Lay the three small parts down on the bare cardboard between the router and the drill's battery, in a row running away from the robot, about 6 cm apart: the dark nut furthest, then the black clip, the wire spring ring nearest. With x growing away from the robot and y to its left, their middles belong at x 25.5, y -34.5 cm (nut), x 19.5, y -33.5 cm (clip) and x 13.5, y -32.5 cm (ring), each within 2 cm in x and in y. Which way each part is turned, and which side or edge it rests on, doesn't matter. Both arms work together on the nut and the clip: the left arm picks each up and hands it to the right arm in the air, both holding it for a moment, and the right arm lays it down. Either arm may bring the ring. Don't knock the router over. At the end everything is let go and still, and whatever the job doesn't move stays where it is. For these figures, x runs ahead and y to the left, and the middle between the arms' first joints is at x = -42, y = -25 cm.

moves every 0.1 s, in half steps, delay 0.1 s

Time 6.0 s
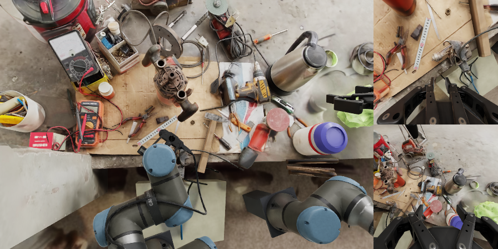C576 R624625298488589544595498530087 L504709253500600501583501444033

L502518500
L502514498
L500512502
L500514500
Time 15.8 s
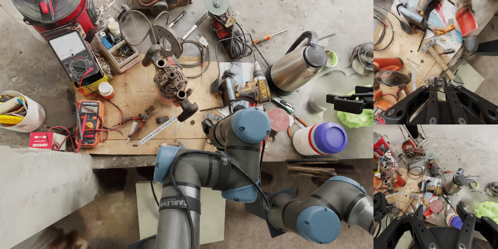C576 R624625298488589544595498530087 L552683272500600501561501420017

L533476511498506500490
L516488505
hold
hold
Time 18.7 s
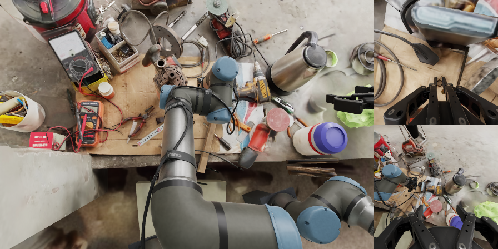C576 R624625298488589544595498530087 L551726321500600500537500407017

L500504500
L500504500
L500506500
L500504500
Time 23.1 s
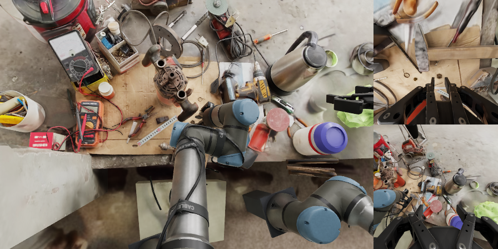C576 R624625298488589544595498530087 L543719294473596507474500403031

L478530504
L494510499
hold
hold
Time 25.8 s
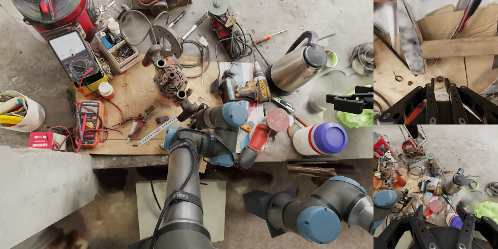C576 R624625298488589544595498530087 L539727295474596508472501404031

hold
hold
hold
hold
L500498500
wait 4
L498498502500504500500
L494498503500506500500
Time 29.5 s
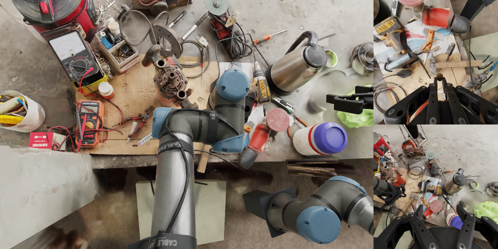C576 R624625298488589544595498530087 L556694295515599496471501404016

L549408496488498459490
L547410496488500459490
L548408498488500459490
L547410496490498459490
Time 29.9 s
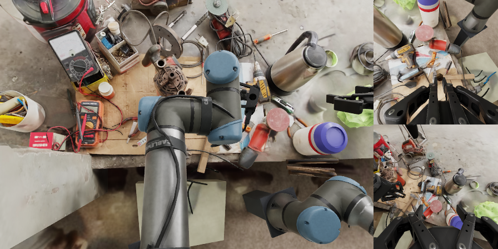C576 R624625298488589544595498530087 L565678294539591489472500404016

L549408496490498459490
L547408496488498459490
L540422498489500465490
L530440499491498471490
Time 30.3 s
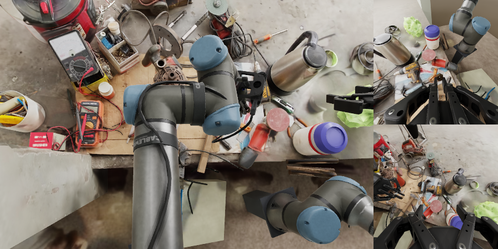C576 R624625298488589544595498530087 L574661293561577483473500404016

L516470499497500486490
L506486501499498494490
hold
hold
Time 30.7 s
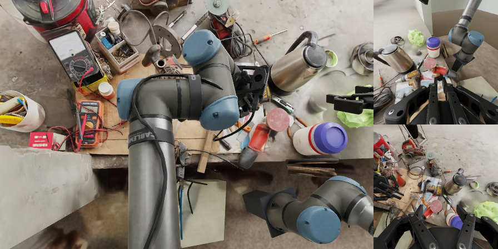C576 R624625298488589544595498530087 L577656293568571482474500403016

hold
hold
R500500500500508504460
R500500500497518510460
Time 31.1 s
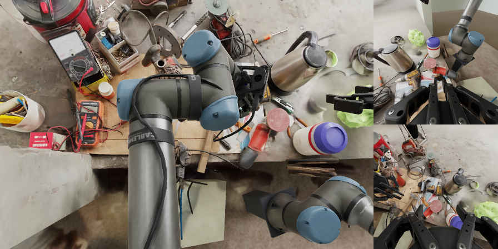C576 R624625298488589544595498530087 L577656293568571482474500403016

R500500500497528514460
R500500500495532516462
R500500500497532516477
R500500500495532516487
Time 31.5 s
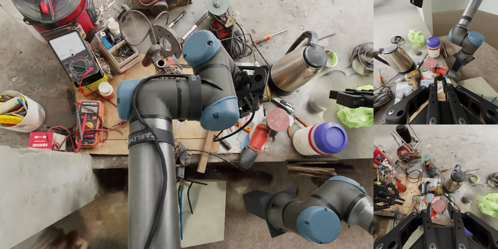C576 R624625297488589544599507514042 L577656293568571482474500403016

R500500500497520510500
R500500500498508504500
hold
hold
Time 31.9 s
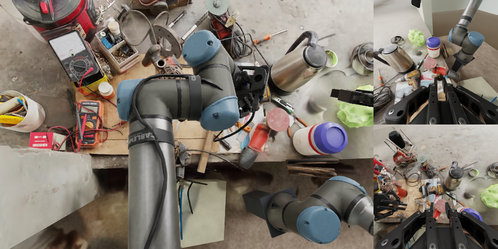C576 R624625297488589544599512503033 L577656293568571482474500403016

hold
R488508503499502506500
R457528506494504520500
R415554508487506537500
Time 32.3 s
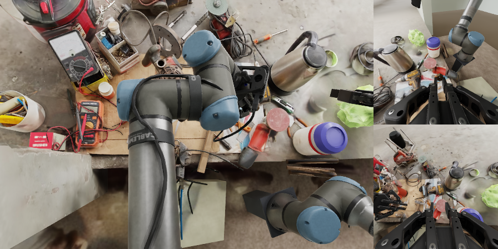C576 R623626298486589544599515502033 L577656293568571482474500403016

R381574505479508550500
R364580498474508560500
R363578486470508564500
R376566475468504563500
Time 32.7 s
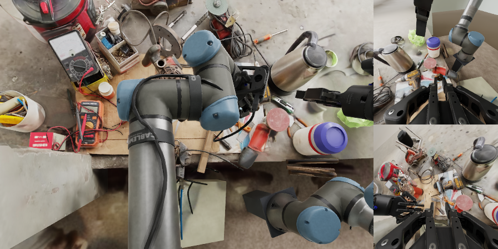C576 R602638298460585534589544494033 L577656293568571482474500403016

R399552467469502555500
R427536465474500544500
R456522474484500527500
R481510486493500511500
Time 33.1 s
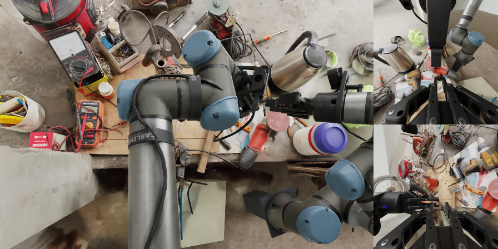C576 R585647293434573520570569483033 L577656293568571482474500403016

R496502498
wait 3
R496504502
R492506501500498500500
R490508501
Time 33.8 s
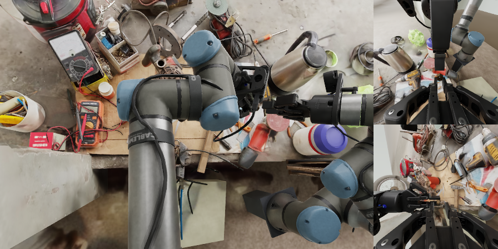C576 R583648292432571519568571481033 L577656293568571482474500403016

R490508499
R492508499
R492508501
R494508501
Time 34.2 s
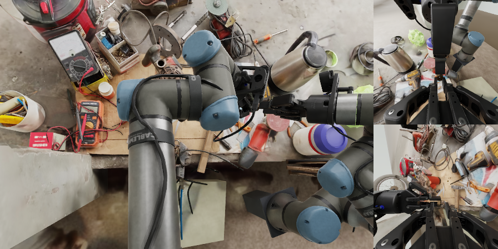C576 R582649292432571518568571482033 L577656293568571482474500403016

R494508501
R494508499
R494506499
R496504500
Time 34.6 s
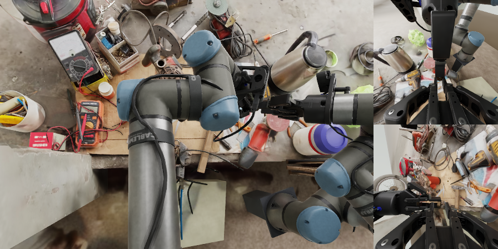C576 R580650292432571518568571482033 L577656293568571482474500403016

R498504500
R496506500
R496506502
R496506502
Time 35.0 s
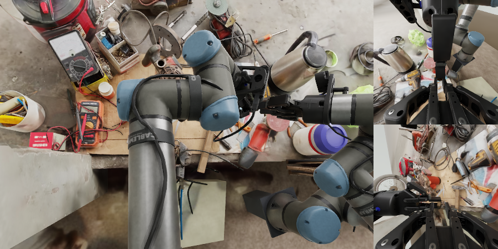C576 R580651292432571518569571482033 L577656293568571482474500403016

R496504502
R496504500
R496504502
R496504502
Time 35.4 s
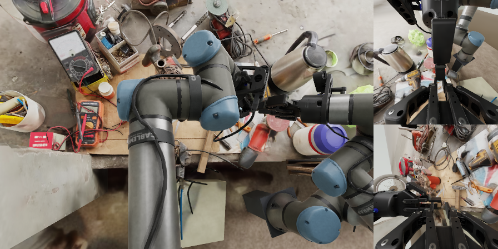C576 R579652292432571518569571482033 L577656293568571482474500403016

R496504502
R496502500500498502466
R498502500500498500466
R500502500500498500467
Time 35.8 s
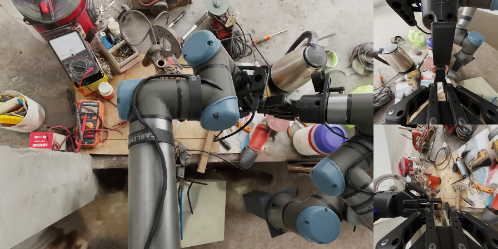C576 R578652293431571518568571482025 L577656293568571482474500403016

R502502500500500500482
R500500500500500500488
R500500500500500500488
R500500500500500500488
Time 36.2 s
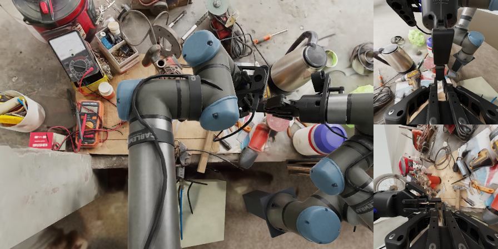C576 R579652293431571518568571482012 L577656293568571482474500403016

hold
hold
L500500500500502500518
L500500500500502500518
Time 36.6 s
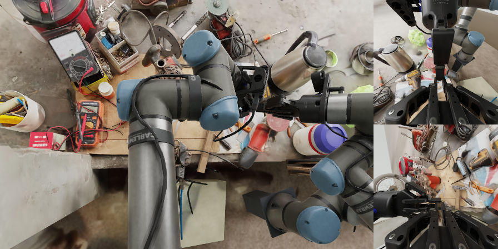C576 R579652293432571518568571482011 L577656293568571482474500403016

L500500500500500500518
R500500500500500500491 L500502500500500500510
R500500500500500500491
R500500500500500500491
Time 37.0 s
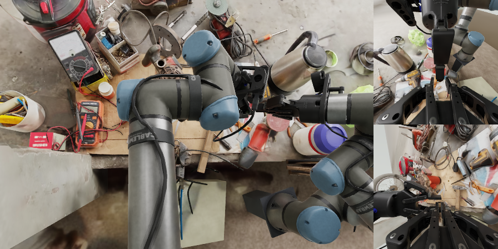C576 R578652293431571518568571483009 L577656293568571482474500403034

hold
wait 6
L490490503
L479482506
L456464498
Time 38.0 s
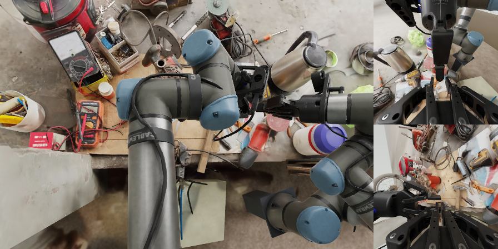C576 R578652293431571518568571483009 L576655293568571481473500404034

L441454487
L446456479509506509534
L462468480518512518534
L472476479526518524532
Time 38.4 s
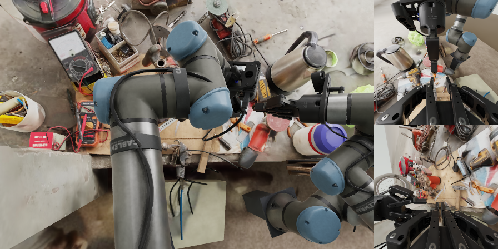C576 R578652293431571518568571483009 L567648291566573482472502404042

L472474479526518524519
L470474477526520524507
L468474475526518524500
L466472475526520524500
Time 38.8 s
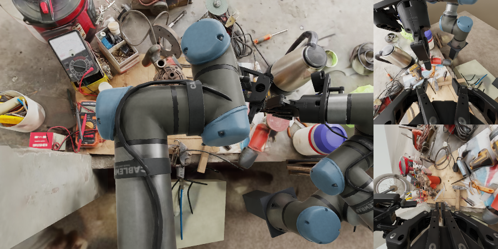C576 R578652293431571518568571483009 L562644288552585488460511409067

L466470475524518524500
L472476479520516520500
L478480482516512518500
L489490489509508509500
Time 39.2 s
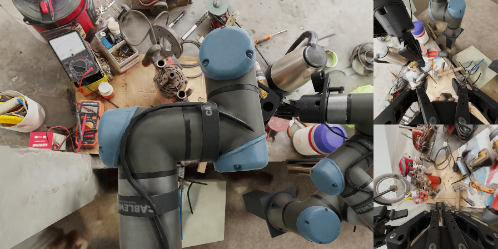C576 R578652293431571518568571483009 L556639284538592495448517416068

L496494496504504504500
hold
hold
hold
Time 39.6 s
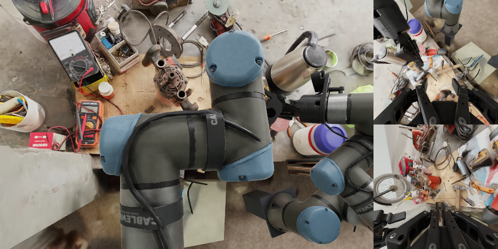C576 R578652293431571518568571483009 L555638283536593497445518418068

L494506501502500500500
L478526504506506503500
L455556510513512507500
L431586512519520512500
L411610508523526516500
L396626501524532518500
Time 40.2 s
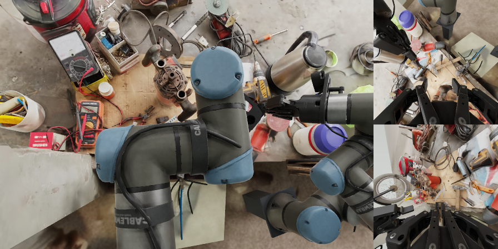C576 R578652293431571518568571483009 L546649285531595502438522425068

L387638488524534522500
L382644473524536526500
L383644457521538530500
L388638446519538532500
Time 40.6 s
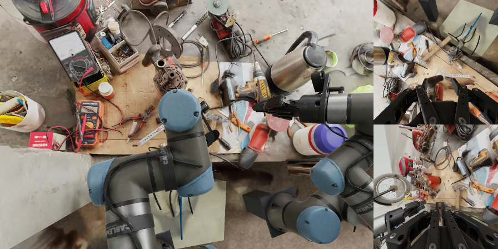C576 R578652293431571518568571483009 L526674282518598511420521443068

L399626435515536531500
L412614428513532529500
L428596427510528527500
L444578433506524523500
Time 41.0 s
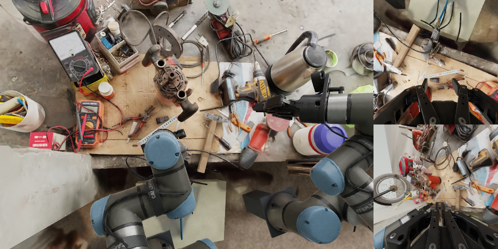C576 R578652293431571518568571483009 L509697270503598518407509464068

L461554446502518518500
L475532464501512510500
L489514483501504506500
L496504496
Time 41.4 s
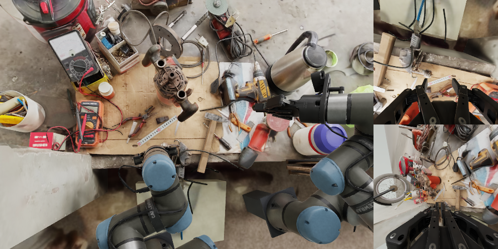C576 R578652293431571518568571483009 L502706261495598520403500474068

hold
hold
hold
R497506508500500498491
R489522531503502490491
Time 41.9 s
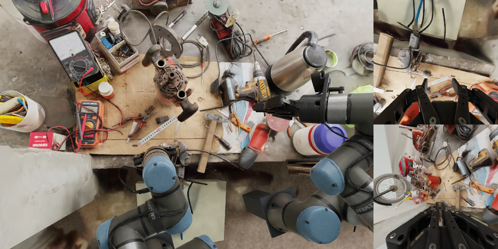C576 R578652293431571518568571483009 L502707261494598520403500474068

R474542566508500481491
R457566599512500473491
R443590621517498465491
R433614637520498458491
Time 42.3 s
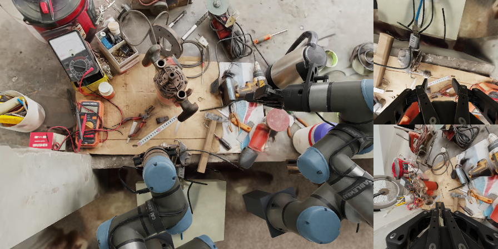C576 R574661305441578522577563486009 L502707261494598520403500474068

R423632642522494452491
R419648639525492450491
R416658629527490450491
R419660617527490450491
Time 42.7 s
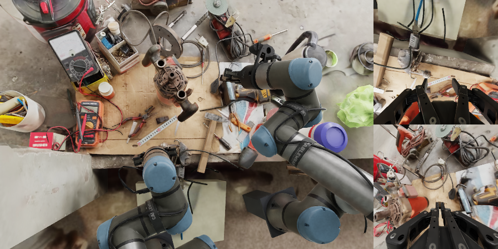C576 R560685330465588532592539496009 L502707261494598520403500474068

R423656597526490452491
R433642576524490456491
R445626557521492464491
R458596540514492473491
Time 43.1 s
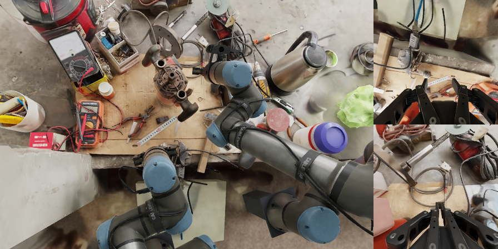C576 R548712347488589545599510505009 L502707261494598520403500474068

R474560522510496483491
R487526509505498492491
R496506502
hold
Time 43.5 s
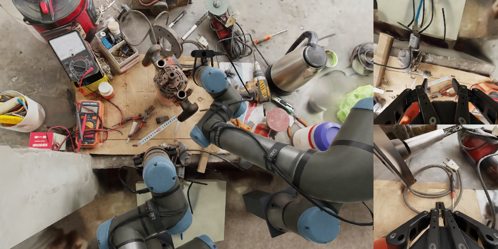C576 R543723351496587550600500508009 L502707261494598520403500474068

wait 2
R498504498
R498506498
R498504500
R498502500500498500491
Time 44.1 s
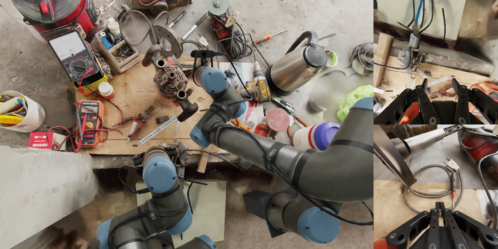C576 R543723351496587550600500508009 L502707261494598520403500474068

R498504500
hold
R500504500
R500504500
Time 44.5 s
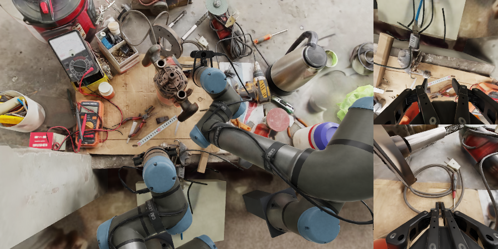C576 R543724351496587550600500509009 L502707261494598520403500474068

R500504500
R500504500
R500504500
R500504500
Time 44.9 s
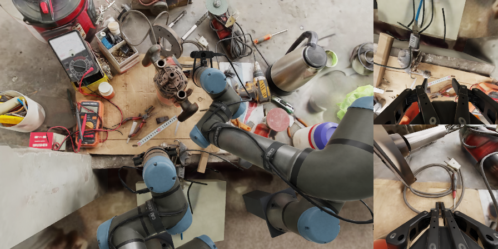C576 R543724351496587550600500509009 L502707261494598520403500474068

R500500500
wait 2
R500498500
R498496500
R498494500
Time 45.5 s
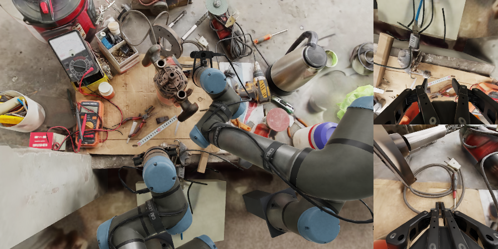C576 R543724351496587550600500509009 L502707261494598520403500474068

R498494500
R498496500
R498496502
R498496502
R498496502500500502517
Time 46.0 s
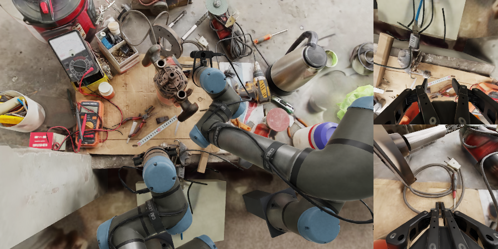C576 R543724351496587550600500509009 L502707261494598520403500474068

R498496500500500500517
R500498500500500500517
R502498500502500500508
R502484498
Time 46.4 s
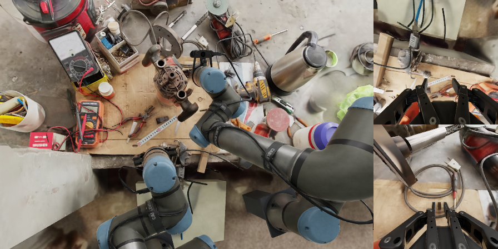C576 R542724351496587550600500509026 L502707261494598520403500474068

R506470499
R519442492490490505510
R529428487481480512510
R540414478472472518510
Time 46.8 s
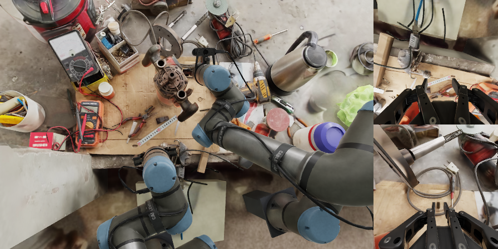C576 R544717351492588547599503512030 L502707261494598520403500474068

R541416474472470520500
R539420463472470518500
R536424459474470520500
R533428449474470520500
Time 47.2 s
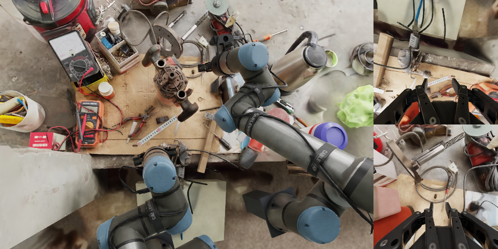C576 R551702345474592528594518528036 L502707261494598520403500474068

R535428445472470520500
R533428441472470518500
R534428439472470518500
R534430439472472520500
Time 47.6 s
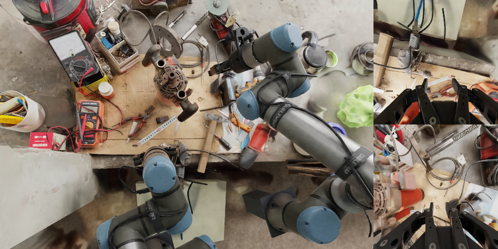C576 R557689335460591506584534541036 L502707261494598520403500474068

R534428439472472520500
R533428441472470520500
R534428439474470520500
R536428439472470520500
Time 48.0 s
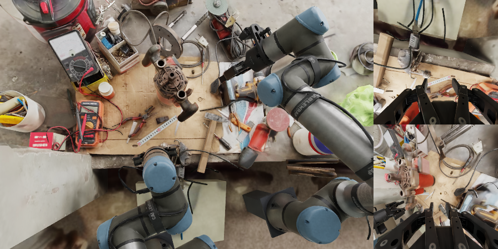C576 R563677324450585482571552548036 L502707261494598520403500474068

R536428439472472520500
R533428441472470520500
R533430441474470520500
R533428441474470520500
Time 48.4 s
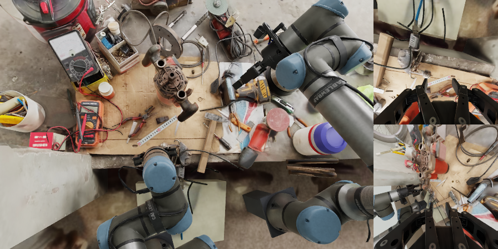C576 R569664312446573458554568549036 L502707261494598520403500474068

R535430441472470520500
R531442451476474516500
R524454460481480512500
R512478479489490507500
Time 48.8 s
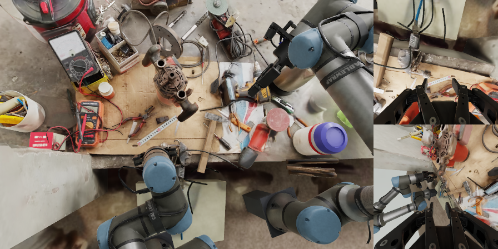C576 R575652302448559438537581546036 L502707261494598520403500474068

R505490492496496504500
hold
hold
hold
